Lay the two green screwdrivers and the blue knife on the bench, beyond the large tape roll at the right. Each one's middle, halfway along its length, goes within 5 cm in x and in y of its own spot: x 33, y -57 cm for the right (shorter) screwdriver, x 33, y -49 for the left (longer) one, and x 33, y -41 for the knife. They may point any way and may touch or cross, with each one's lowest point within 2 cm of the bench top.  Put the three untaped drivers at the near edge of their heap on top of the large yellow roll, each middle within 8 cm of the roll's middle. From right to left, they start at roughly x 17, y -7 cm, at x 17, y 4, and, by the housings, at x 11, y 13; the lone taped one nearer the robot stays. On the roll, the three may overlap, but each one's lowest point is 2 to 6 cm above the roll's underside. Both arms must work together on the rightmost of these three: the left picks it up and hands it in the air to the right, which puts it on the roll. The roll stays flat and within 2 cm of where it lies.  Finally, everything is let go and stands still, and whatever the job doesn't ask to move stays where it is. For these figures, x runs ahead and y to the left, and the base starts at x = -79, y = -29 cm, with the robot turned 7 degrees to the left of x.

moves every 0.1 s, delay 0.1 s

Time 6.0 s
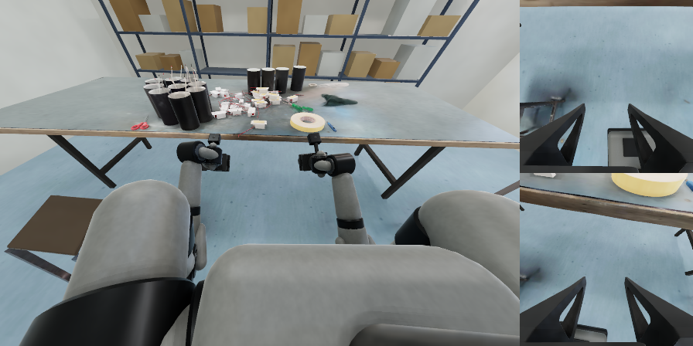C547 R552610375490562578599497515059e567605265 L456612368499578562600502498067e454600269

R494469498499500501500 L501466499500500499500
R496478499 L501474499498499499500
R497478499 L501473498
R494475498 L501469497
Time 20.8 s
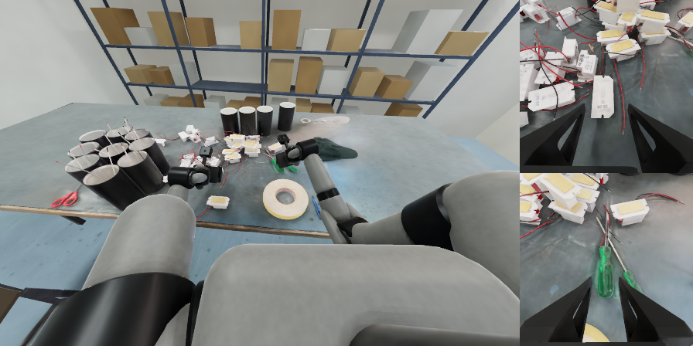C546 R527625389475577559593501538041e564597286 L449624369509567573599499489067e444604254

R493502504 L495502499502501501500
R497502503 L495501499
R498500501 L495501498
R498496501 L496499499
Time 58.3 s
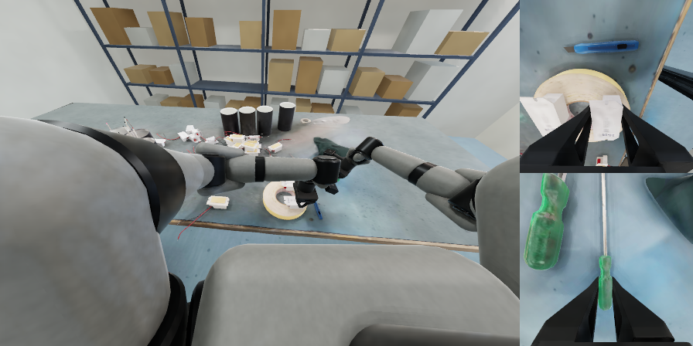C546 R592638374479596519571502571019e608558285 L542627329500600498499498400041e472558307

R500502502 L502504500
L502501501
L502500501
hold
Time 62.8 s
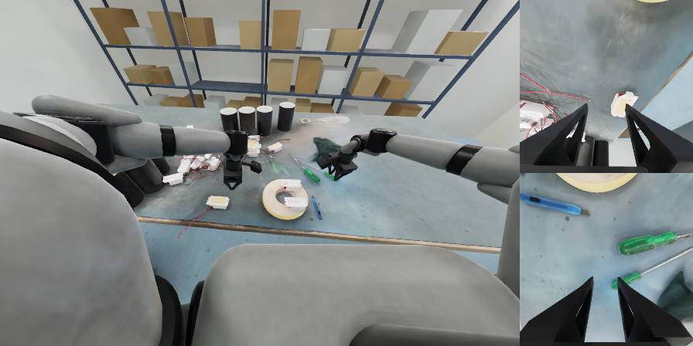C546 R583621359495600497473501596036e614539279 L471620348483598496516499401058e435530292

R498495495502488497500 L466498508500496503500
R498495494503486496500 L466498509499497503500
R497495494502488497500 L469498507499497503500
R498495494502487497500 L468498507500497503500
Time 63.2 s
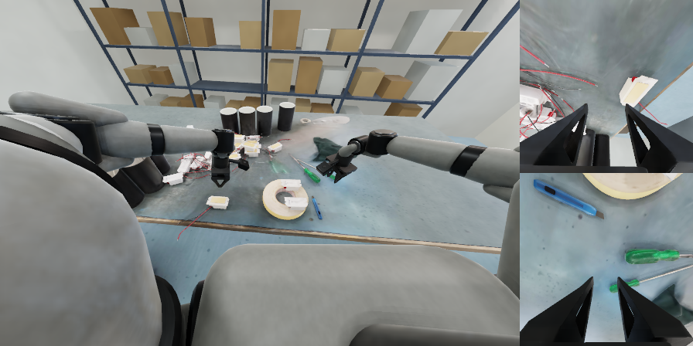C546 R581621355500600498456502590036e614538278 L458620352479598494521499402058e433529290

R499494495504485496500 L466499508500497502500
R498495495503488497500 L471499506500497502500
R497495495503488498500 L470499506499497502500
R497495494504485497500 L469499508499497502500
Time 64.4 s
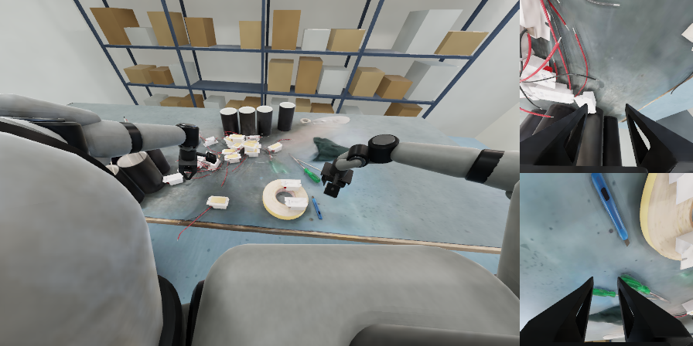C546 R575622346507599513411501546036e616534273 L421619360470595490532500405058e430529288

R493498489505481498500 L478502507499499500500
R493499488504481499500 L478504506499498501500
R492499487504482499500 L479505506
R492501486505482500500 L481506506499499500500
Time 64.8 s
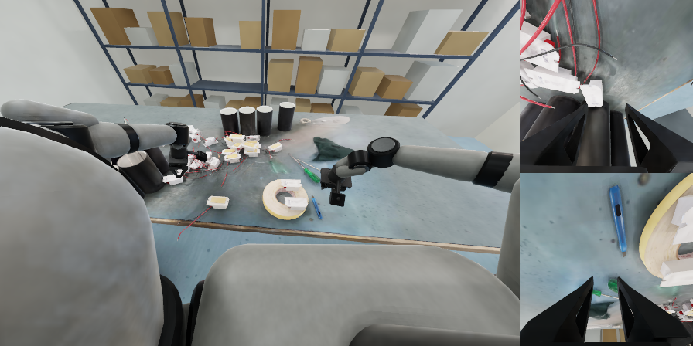C546 R571622343505598521402501521036e617533271 L411620363468594489533500406058e431531289

R491503484504481500500 L480506506
R492504483503483500500 L481507505499499500500
R491503485503486500500 L485508503
R493502487502489500500 L490507502499499500500
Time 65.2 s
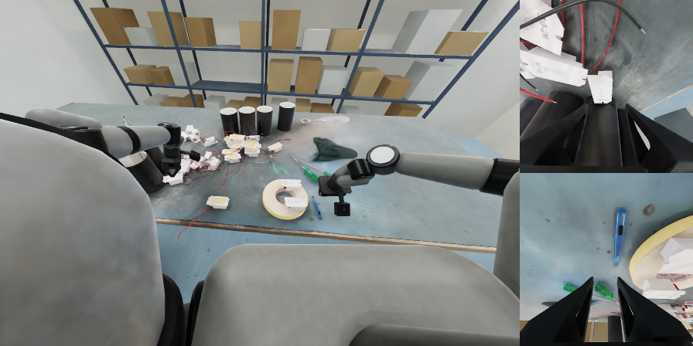C546 R567624338500596528400501496036e618533268 L402622366468594488535500406058e432535292

R495502489501494501500 L493506503
R496501491 L495504503
R496501492 L496504502
R497501493 L496504501
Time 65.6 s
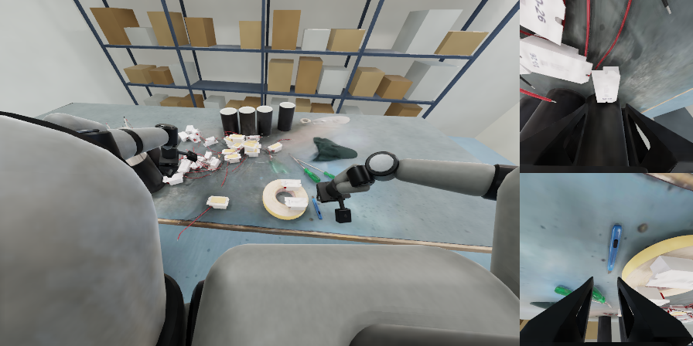C546 R565626334497596529401500489036e618533267 L398623367467594487535500407058e434537293

R497500494 L496504501
R497500493 L496504501
R498500494 L496504501
R500499496 L499503501
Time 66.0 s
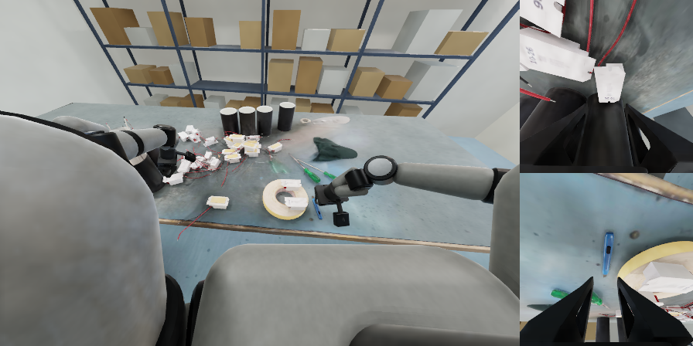C546 R563627332496596529401499488036e619533267 L396624367467594487536500407058e434538294

R501498499 L501502500
R501497500
R501497500
R501497500
R501497500
R501497500
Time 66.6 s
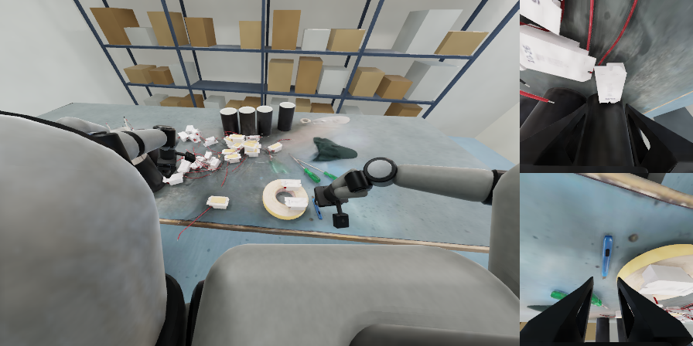C546 R563628331496596529401499488036e619534266 L395625367467594487536499407058e435539295

R501497500
R500498500
hold
hold
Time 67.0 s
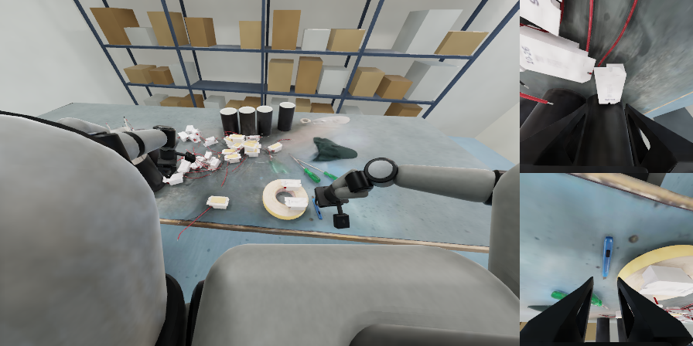C546 R563628330496596528401499488036e619533266 L395625367468594487536499407058e435539295

R500502500500501500500 L499502499500500500508
R500505500500502500500 L498504498500500500508
R500506500500503499500 L498506497500500500505
R500508499499503499500 L498506497
R499507499499502500500 L498505497
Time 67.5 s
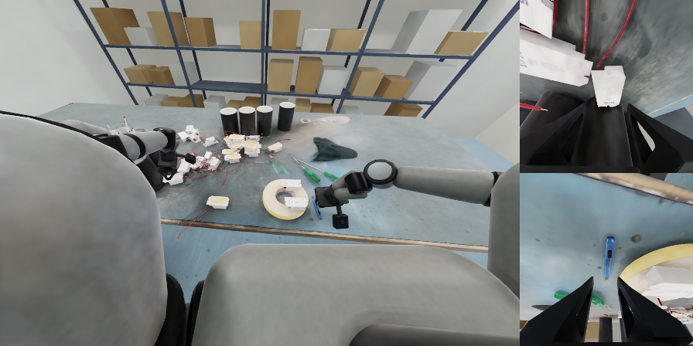C546 R564629331498596529400501491036e619534266 L395627367468594487535499406065e434540295

R499507499 L498505498
R501509500500502500500 L497506498
R501509500 L499506498
R500509500 L499507498
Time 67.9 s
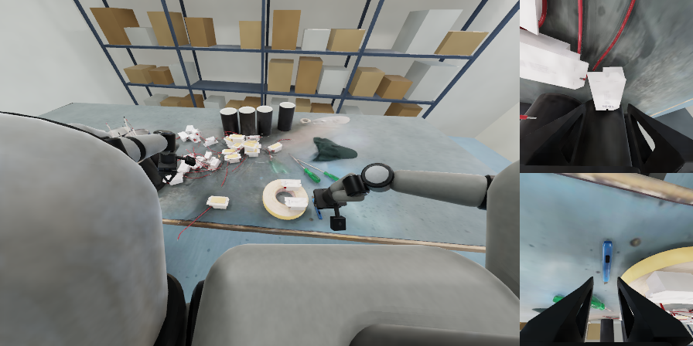C546 R563631330498596529400500493036e619536267 L394630366468594487536499407065e434541294

R500508500499501500500 L500506499
R500508500 L500506500
R501508500 L500506501
R501508501 L501507501
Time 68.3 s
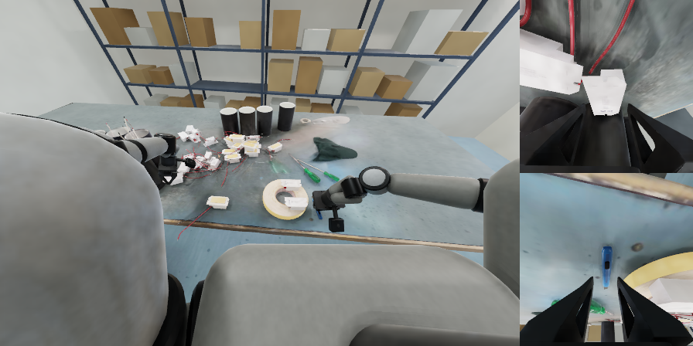C546 R563634330498596529400500494036e619538267 L394632365468594487536499407065e435543295

R500509500 L502508500
R499508500 L502507500
R500505500 L501503501
R500502501
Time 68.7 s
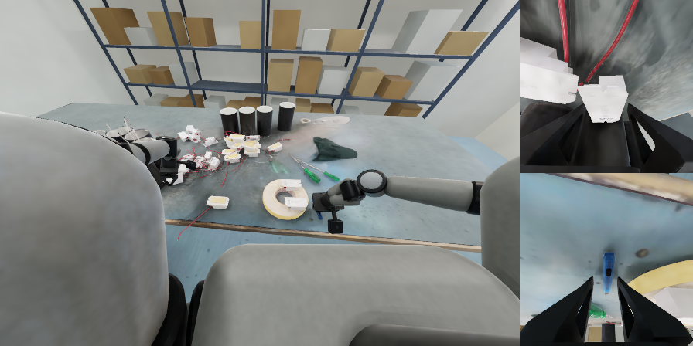C546 R563637330499596529400501494036e618539268 L394635365468594487536499407065e435545295

L501499502
hold
hold
hold
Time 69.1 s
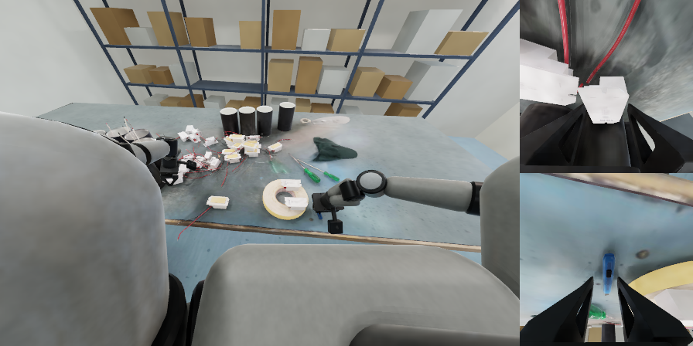C546 R563637330499596529400501494036e618540268 L394635365468594487536499407065e436545296

hold
hold
hold
R498499500500500500463 L500499500500499500460
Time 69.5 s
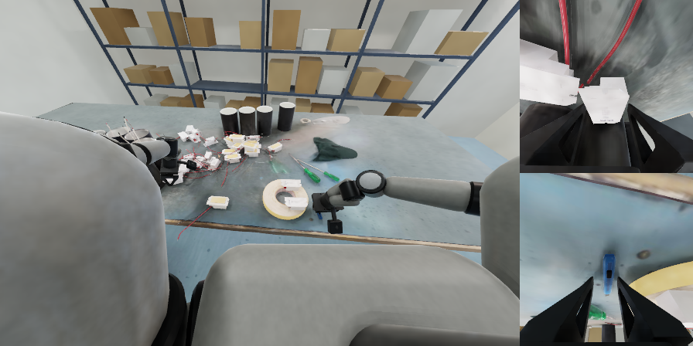C546 R564637330499596529400501495036e618540268 L394635365468594487536499407065e436545296

R497499499500500500463 L499499500500499500460
R497499500500500500478 L500499500500500500460
R498499500500500500488 L500499499500500500460
R498498500500500500488 L499499499500500500460
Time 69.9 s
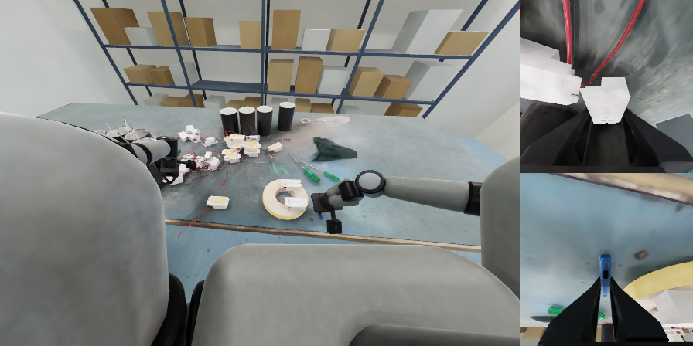C546 R563638330499596529400500494013e618540268 L394635365468594487536499407042e436545296

R500498500500501500488 L500499499500500500460
L499499499
hold
L499499499
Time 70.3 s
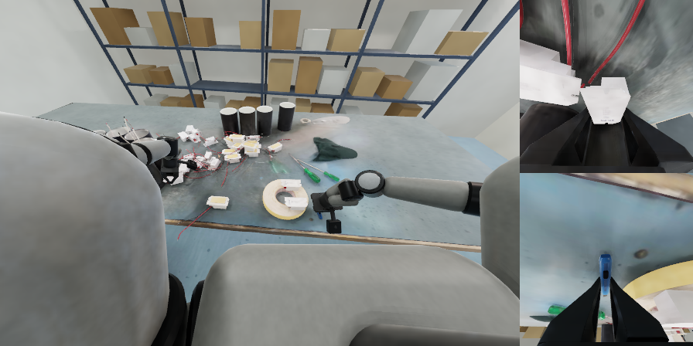C546 R563638331499596529400501495013e618540268 L395635366468594487536499407042e436545296

L499499499
hold
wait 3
R499493501 L502489500
R499486502 L503480500
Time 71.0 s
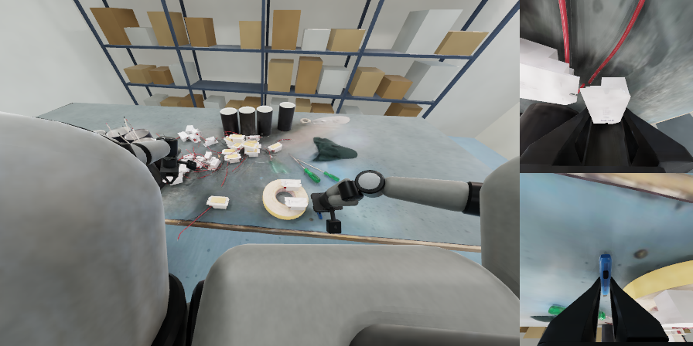C546 R563638330499596529400500495013e618540268 L394635365468594487535499406042e435544295

R497478502 L505467500
R500473503 L506454501
R499467511 L520454499502501501490
R497463517 L534459496501503501490
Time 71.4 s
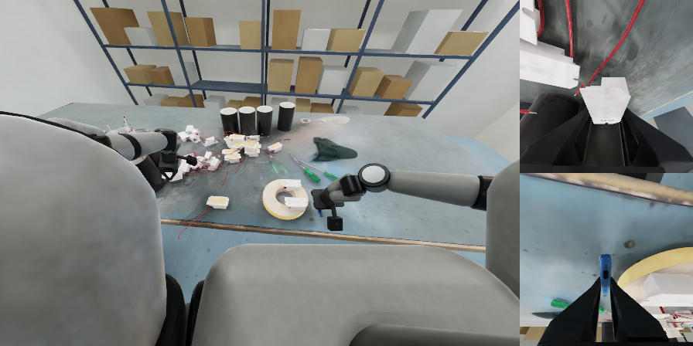C546 R561631331498596527400500496013e618537268 L399625364468594487535499406042e432537292

R493469523 L539476494500504500490
R491480524 L536487496501503500490
R489486524 L532494494501503500490
R493491515 L519495496
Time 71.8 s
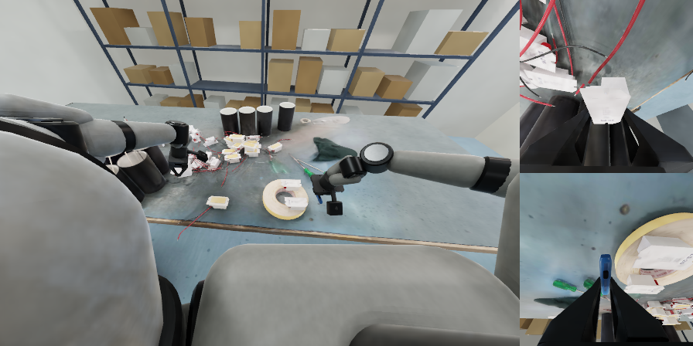C546 R559621339499596528400500496013e617534271 L414618361467594488530498404042e430529288

R492493518 L520494499501502500490
R492497522 L526493498501502501490
R490497528 L537496496501504500490
R491496517 L527496500501503500490
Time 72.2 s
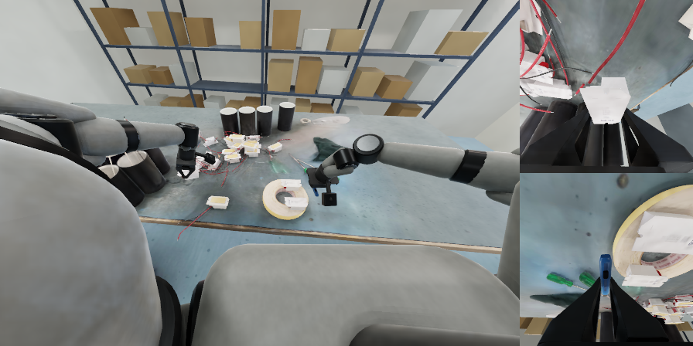C546 R557620347499596528400501496013e614537276 L424617358467594489527498404042e430527287

R491497516 L525495500501503500490
R492498520 L529495497501503501490
R490496526 L538496495500504500490
R491496516 L527496500500503499490
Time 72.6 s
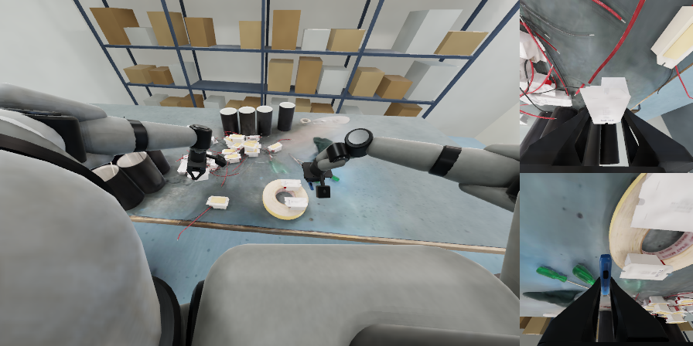C546 R557622353499596528400501496013e614543281 L438619354466594491523499403042e435528287

R492497515 L526495500501503500490
R492498519 L529495497501503500490
R491496525 L539497495500505500490
R492496516 L528496500501504500490
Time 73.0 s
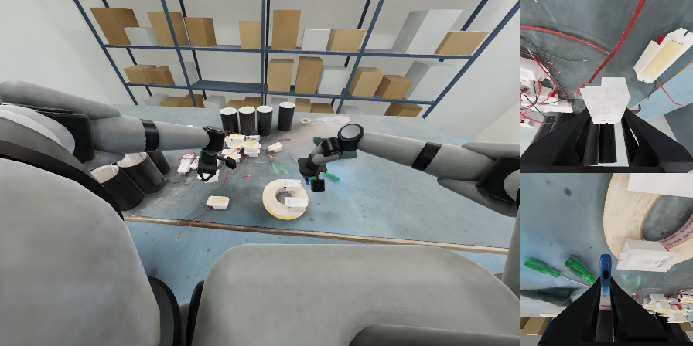C546 R552620361499596528400500496013e607544287 L446617354466594492519498402042e434526290

R492496515 L526496499501503500490
R493497519 L530496497501503500490
R492496524 L536496496501505500490
R490496523 L541496496501506500490
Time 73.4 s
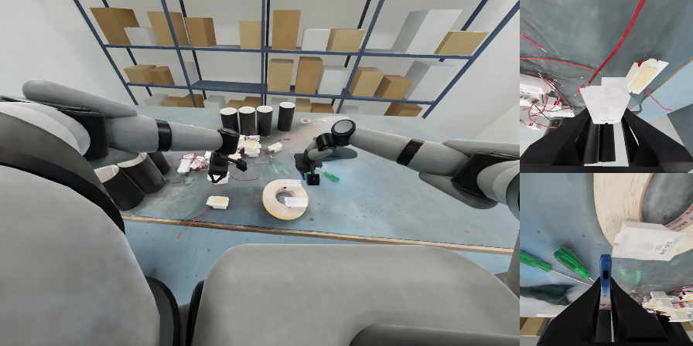C546 R549620368499596527400500496013e602546292 L457617352466594494514499401042e437526293

R490497523 L538496496501504500490
R490496520501500500490 L533496497500504500490
R489496520 L534497496500504500490
R489496522 L536497495500504500490e515504511
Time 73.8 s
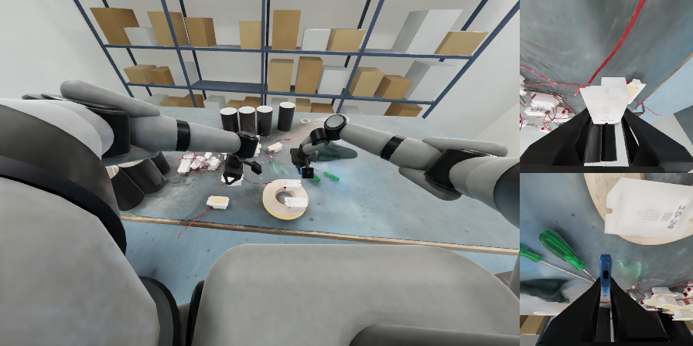C546 R546620376500596528400501497013e596549297 L471617350465594496509499400042e443527297

R492497518 L531497496500504499490
R490497518 L532497497501504499490
R490500520 L533498496501502500490
R492499515 L528498498
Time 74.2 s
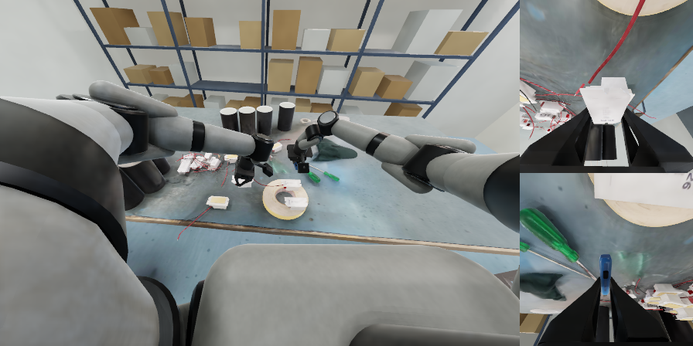C546 R545620384501596528400502497013e588550302 L482616347465594498505499400042e448528300

R489502513 L528498497500503500490
R490506516 L527498496500502501490
R491510516 L534499495501504500490
R488513512 L536499496501504499490
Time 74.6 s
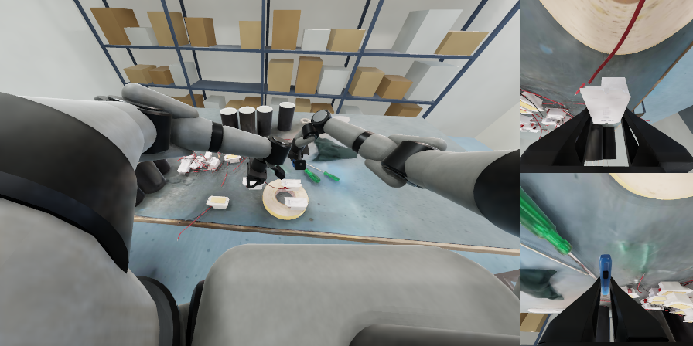C546 R543623390501596529400502497013e580552306 L494617345465594498502498400042e455530303

R490516509 L531503497
R492519505 L529507497500502500490
R493512501 L518506497e517502505
R494511499 L514509498
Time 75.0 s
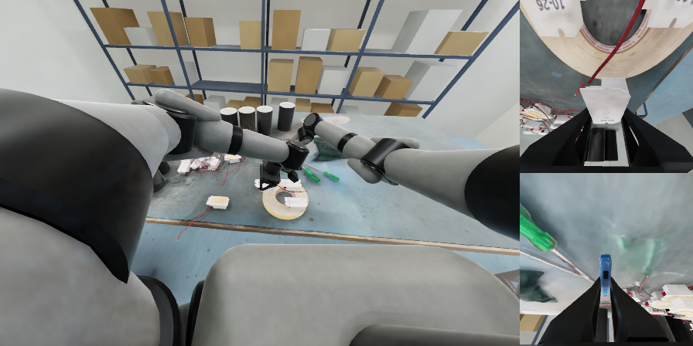C546 R541629395501595530400502497013e571553309 L505618343466594500498499400042e463533306

R497511501 L511512499
R498512501 L513511500
R496508499 L510507499
R496506500 L505506501
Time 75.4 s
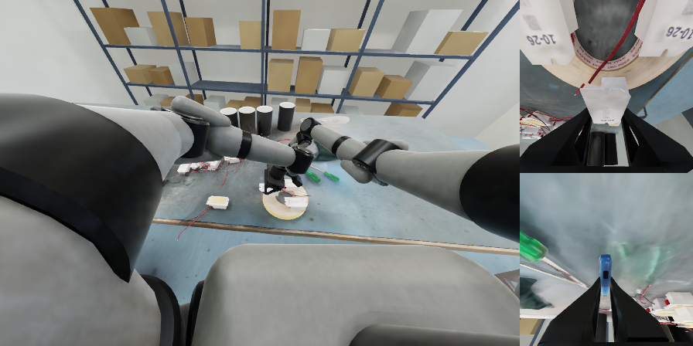C546 R541633395501596529400502496013e567554310 L509623342466594499498498400042e467536307

R497505501 L503506503
R497506500 L503507501
R497506499 L504506501
R498506500 L503506502
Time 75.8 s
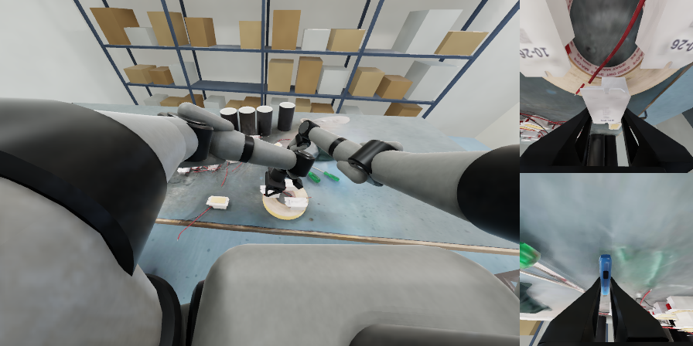C546 R540636395501596529400502496013e565555310 L510626342466594499498498400042e468538308

R498505500 L503506502e507500501
R497505500 L503506501e508500501
R497503500 L504502500
R497501499 L504499502
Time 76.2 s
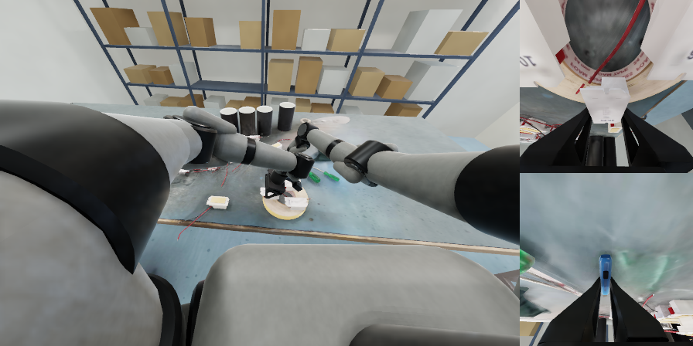C546 R540638396501596529400502496013e563555310 L509629342465594499499498400042e469539308

R497500499 L504499503
L504499502
L503498503
L503498503
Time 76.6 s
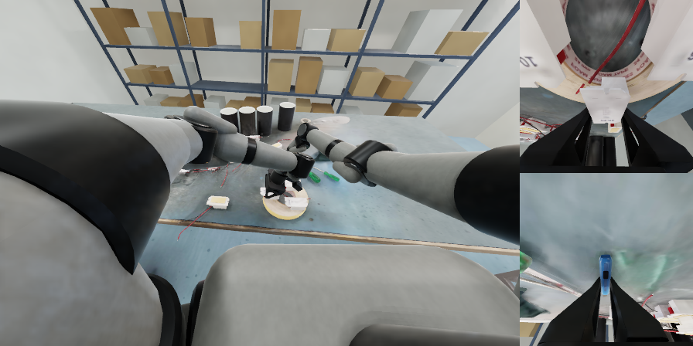C546 R540638396500596529400502496013e563555310 L510629342465594499499498400042e470539308

L503498503
L503499502
R500500499500500501520 L503499502501501500519
R500500499500500501520 L503499502501501500519
R500500499500501500516 L503498502501501500517
L501498501
hold
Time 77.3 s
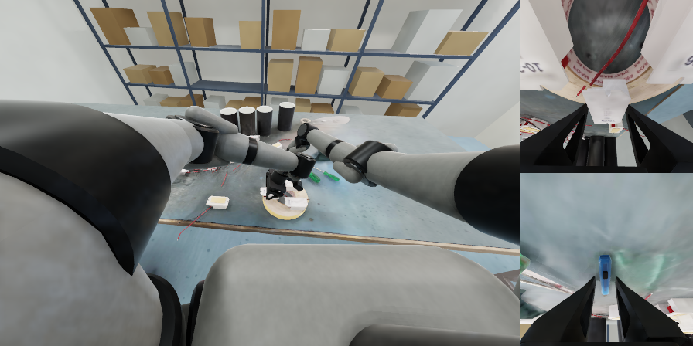C546 R542640394499596529400500497031e566557309 L513631341465594500498499400058e473541307

hold
hold
R500490499 L500489500
R500481499 L500480499
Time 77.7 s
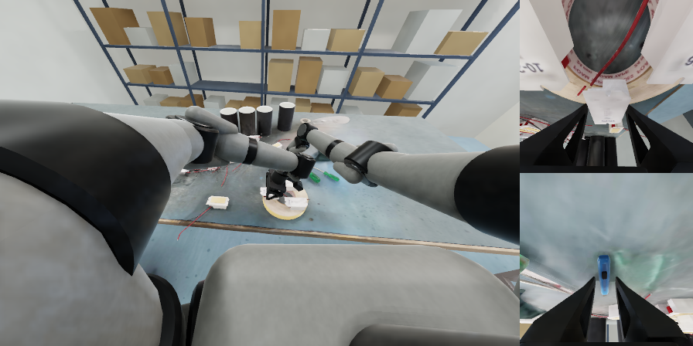C546 R542640394499596529400500497031e567557309 L513631341465594500498499400058e473540306

R506470501 L498470498
R511463501 L495467497
R513462499 L492467495
R515466496 L493467493
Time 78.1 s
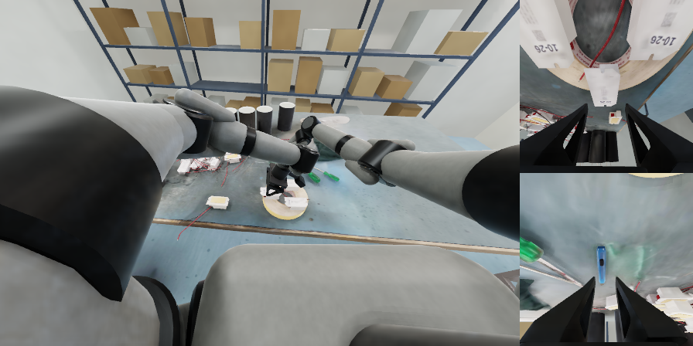C546 R541631392498596528400499496031e574555307 L513621340465594501496499400058e471533306

R517469492 L490469490
R517470490 L489470489
R518470490 L488472488e489470489
R519471490 L488472487e490470488
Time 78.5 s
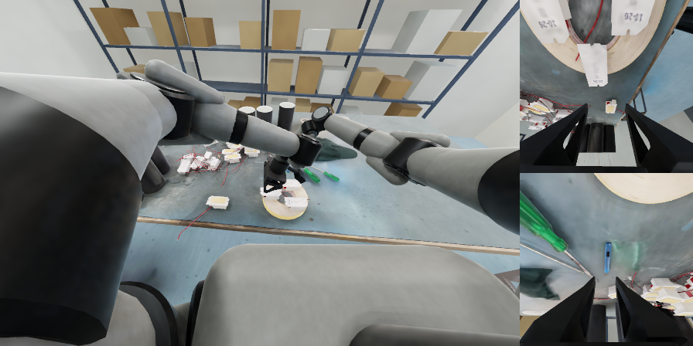C546 R544620387498596528400499496031e584551304 L510611335465594500497498400058e467524303

R514480496 L492480494
R509490501 L496492499
R504495503 L500498499
R503496502 L500498499
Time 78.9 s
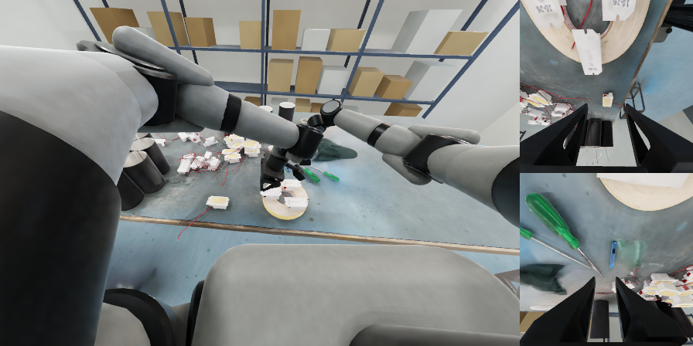C546 R548615385498596528400499496031e590548302 L507605333465594501497500400058e465518300

R503495502 L500498499
R502495503 L500498499
R502497502 L500498500
R501497501
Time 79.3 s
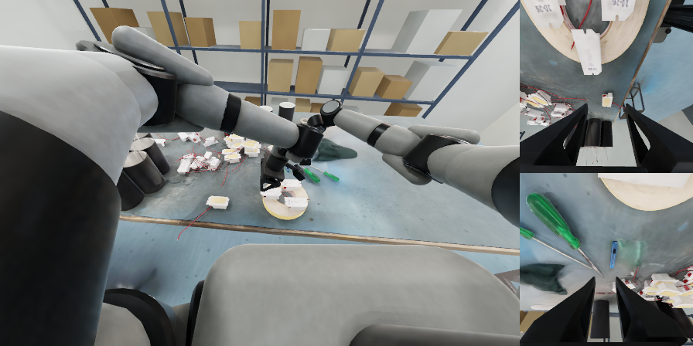C546 R548615385499596528400500496031e590548302 L507605332465594500497499400058e465518300

R501497501
R501498501
hold
hold
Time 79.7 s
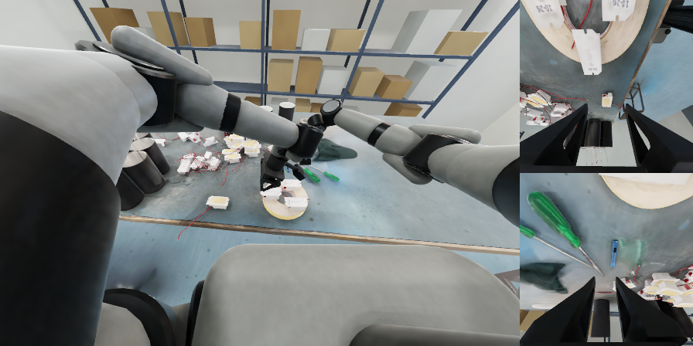C546 R548614385499596529400500497031e590548302 L507605333465594500497499400058e465518300

hold
hold
hold
hold
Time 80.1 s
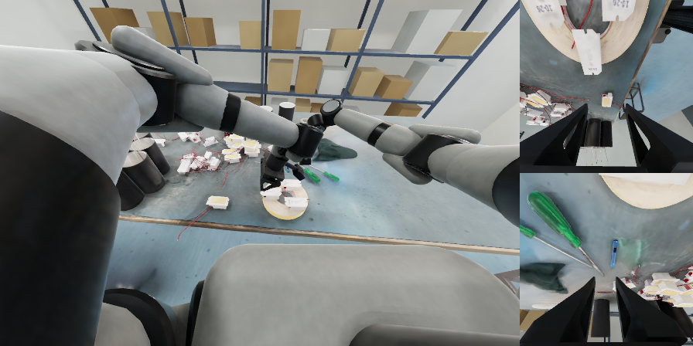C546 R548614385499596529400500497031e590548302 L507605333465594500497499400058e465518300

hold
hold
hold
hold
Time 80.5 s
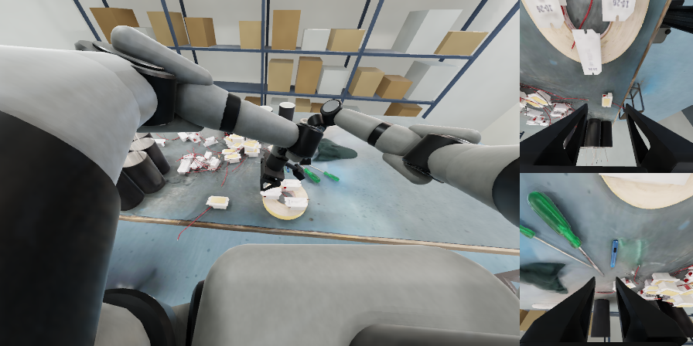C546 R548614385499596529400500497031e590548302 L507605333465594500497499400058e465518300

hold
hold
hold
hold
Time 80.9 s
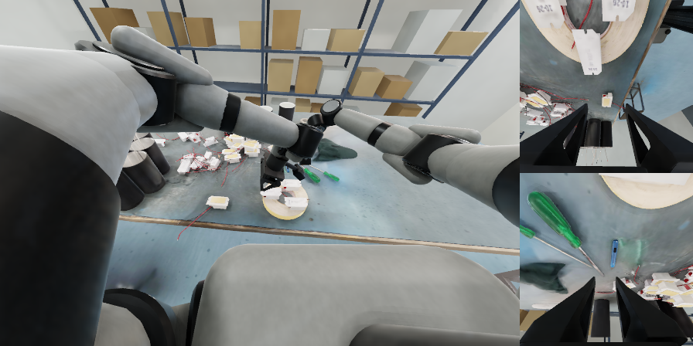C546 R548614385499596529400500497031e590548302 L507605333465594500497499400058e465518300

done
